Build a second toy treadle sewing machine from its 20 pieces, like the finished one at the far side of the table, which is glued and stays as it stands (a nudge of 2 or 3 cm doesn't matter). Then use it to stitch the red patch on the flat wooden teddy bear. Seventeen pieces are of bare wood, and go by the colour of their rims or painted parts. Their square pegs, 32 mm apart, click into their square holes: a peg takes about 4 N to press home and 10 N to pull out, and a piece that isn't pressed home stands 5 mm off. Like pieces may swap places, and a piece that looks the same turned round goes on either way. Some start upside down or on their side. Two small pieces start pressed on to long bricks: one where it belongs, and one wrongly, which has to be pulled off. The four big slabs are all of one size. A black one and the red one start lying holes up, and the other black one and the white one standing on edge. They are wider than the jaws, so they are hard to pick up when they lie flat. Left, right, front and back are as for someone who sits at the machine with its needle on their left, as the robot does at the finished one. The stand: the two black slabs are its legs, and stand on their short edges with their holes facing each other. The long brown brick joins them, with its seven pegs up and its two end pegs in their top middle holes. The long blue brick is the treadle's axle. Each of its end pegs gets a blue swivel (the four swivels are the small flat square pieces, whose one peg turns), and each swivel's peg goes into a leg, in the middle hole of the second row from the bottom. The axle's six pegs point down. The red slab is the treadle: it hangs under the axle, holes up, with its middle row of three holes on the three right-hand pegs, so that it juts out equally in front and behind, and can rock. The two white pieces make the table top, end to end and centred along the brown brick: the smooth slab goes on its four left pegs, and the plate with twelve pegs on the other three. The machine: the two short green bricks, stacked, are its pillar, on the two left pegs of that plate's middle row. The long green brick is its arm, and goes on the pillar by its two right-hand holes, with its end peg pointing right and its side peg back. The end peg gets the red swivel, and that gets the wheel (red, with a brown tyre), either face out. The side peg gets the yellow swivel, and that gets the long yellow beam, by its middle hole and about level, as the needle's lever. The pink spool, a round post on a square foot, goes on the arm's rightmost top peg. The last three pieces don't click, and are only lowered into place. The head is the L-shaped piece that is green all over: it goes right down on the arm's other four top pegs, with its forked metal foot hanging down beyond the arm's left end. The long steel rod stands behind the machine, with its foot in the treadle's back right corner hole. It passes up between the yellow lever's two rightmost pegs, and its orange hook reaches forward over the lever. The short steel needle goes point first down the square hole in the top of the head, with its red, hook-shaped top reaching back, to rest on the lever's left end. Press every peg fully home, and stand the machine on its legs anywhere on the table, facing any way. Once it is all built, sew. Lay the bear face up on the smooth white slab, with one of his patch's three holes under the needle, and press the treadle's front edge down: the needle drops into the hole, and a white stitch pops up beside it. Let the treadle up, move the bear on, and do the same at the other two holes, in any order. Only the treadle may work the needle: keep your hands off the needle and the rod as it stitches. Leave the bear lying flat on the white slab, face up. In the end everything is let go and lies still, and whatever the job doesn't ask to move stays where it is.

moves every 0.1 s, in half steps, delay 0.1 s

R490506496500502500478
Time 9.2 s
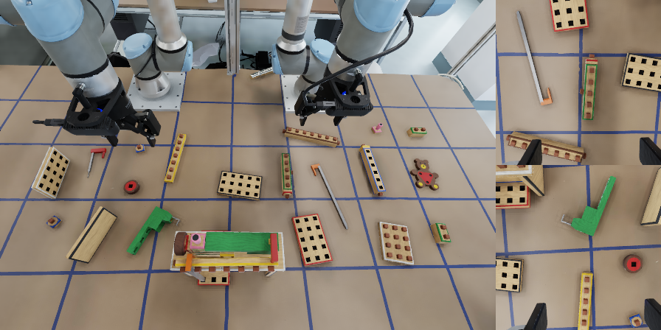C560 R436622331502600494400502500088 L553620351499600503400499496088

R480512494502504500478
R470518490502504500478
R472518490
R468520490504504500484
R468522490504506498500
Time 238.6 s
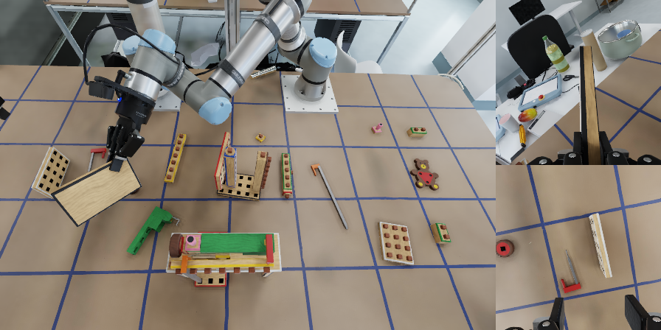C560 R346618350501600500401501515059 L428620316468544416426543551017

L546486518484512492490
L538488514486510492490
L538488514486510492490
L540490516486510492490
L542490516486510492490
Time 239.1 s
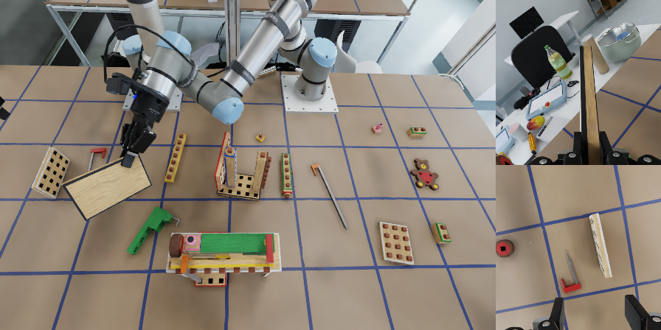C560 R346618350501600500401501515059 L434619318465540415431550552017

L544492518486510492490
L546492518484510492490
L546492518484510492490
L540492516486510494490
L540492516486510492490
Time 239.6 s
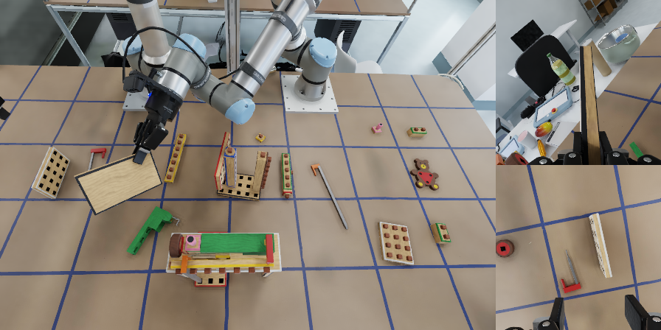C560 R346618350501600500401501515059 L441619320462535414436556552017

L540492516486510492490
L542492516486510492490
L544492516486510492490
L546492518484510492490
L546492518484512492490
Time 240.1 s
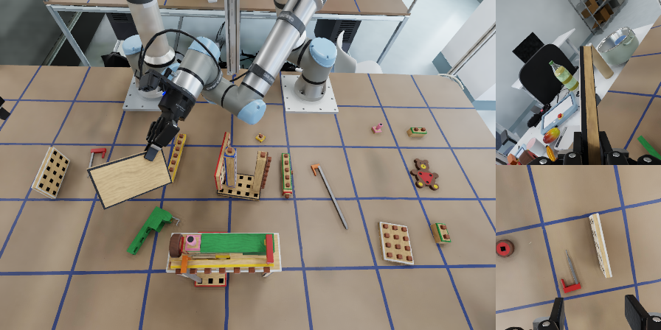C560 R346618350501600500401501515059 L446619322459531414440562551017

L538492516486510492490
L538492516486510492490
L540492516486510492490
L542492516486510492490
L544492516486510492490
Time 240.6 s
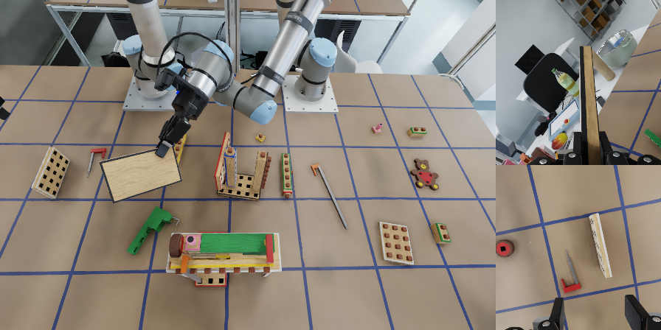C560 R346618350501600500401501515059 L452619325455527415446568550017

L546492518484510492490
L546492518484510490490
L538494516486510492490
L538494516486510492490
L540494516486510492490
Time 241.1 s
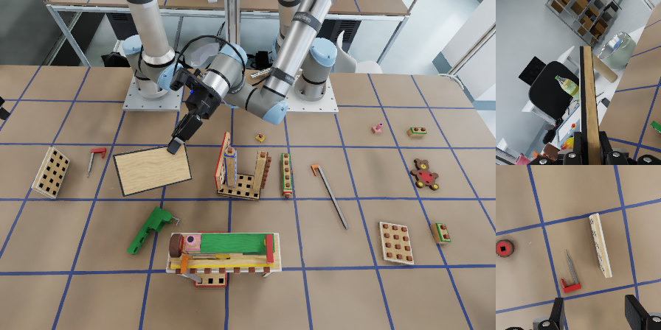C560 R346618350501600500401501515059 L459619327452523415452574547017

L542494516486510492490
L544492518486510492490
L546492518484510492490
L546492518484510492490
L538494516486510492490
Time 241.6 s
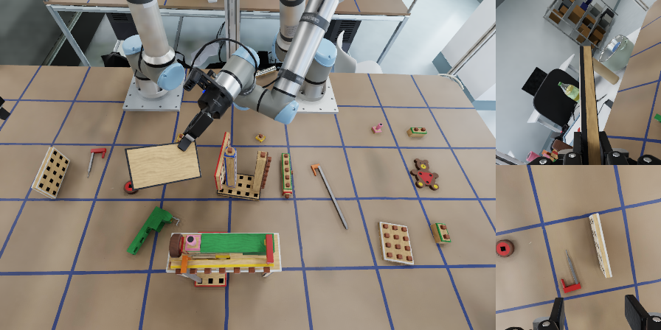C560 R346618350501600500401501515059 L466618330448519417458580544017

L538494516486510492490
L538494516486510492490
L542494516486510492490
L544494516486510492490
L546494518484510492490
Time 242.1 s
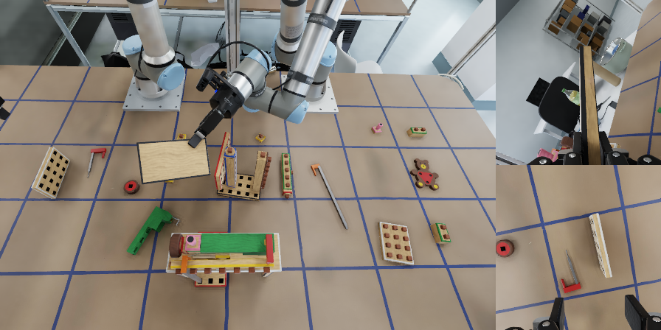C560 R346618350501600500401501515059 L471618332445515418463584541017

L546494518484512490490
L538494516486510492490
L538494516486510492490
L538494516486510492490
L542494516486510492490
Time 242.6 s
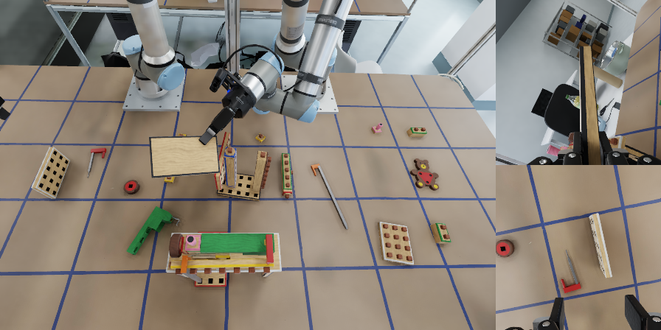C560 R346618350501600500401501515059 L478618334440512421470588536017

L544494518484510492490
L546494518484510492490
L546494520484510490490
L538494516486510492490
L538494516486510492490
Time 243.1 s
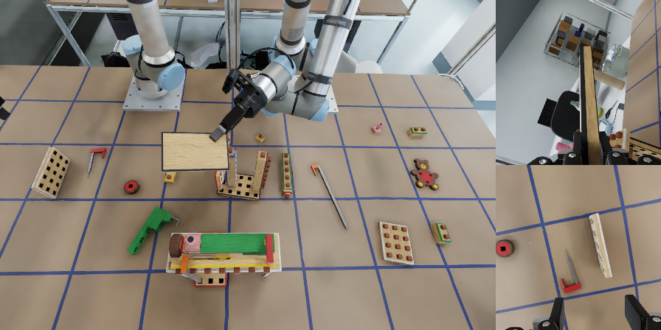C560 R346618350501600500401501515059 L484618337437509423476592531017

L538496516486510492490
L540496516486510492490
L542496518486510492490
L544496518484510490490
L546496518484510490490
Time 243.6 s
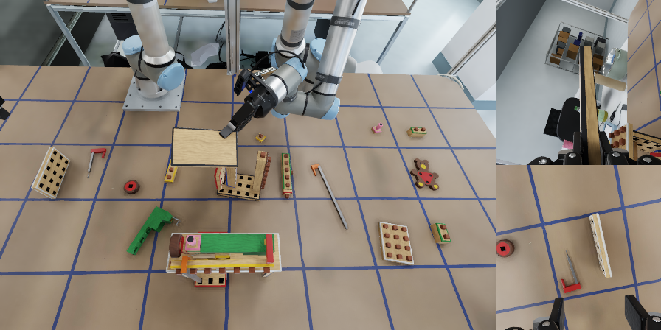C560 R346618350501600500401501515059 L490618339433506426480595526017

L538496516486510492490
L538496516486510492490
L538498516486510492490
L540498518486510492490
L544500518484510492490
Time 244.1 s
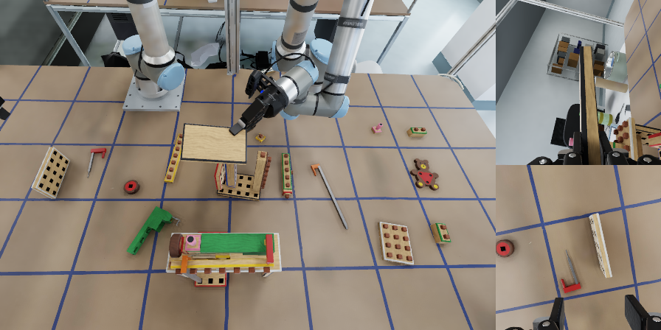C560 R346618350501600500401501515059 L496618341429504429486597519017

L544500518484510490490
L546500518484512490490
L538502514488510492490
L536506514488510492490
L534510514486510492490
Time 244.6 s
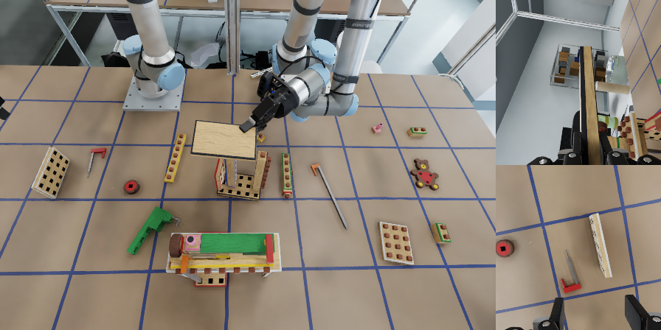C560 R346618350501600500401501515059 L502618344426502433491599513017

L536516516486510492490
L538520516484510490490
L538522516484510490490
L538522514484510490490
L530518512488510492490
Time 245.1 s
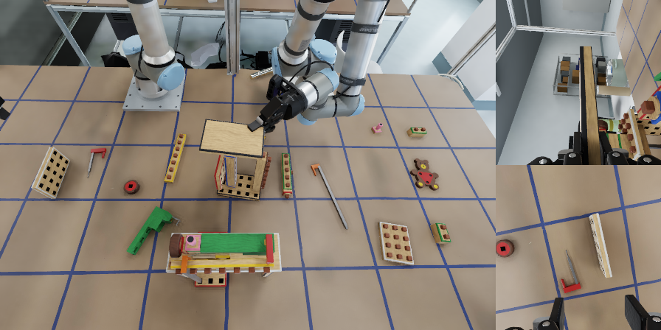C560 R346618350501600500401501515059 L508621346422501437497600505017

L522522508492506494490
L516524506494504496490
L512528504
L508528502
L506528502
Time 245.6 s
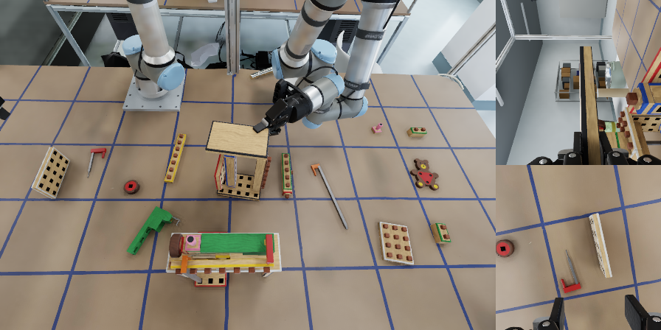C560 R346618350501600500401501515059 L511625347420500439499600501017

L506526502
L504522500
L504520500
L504518500
L504516500
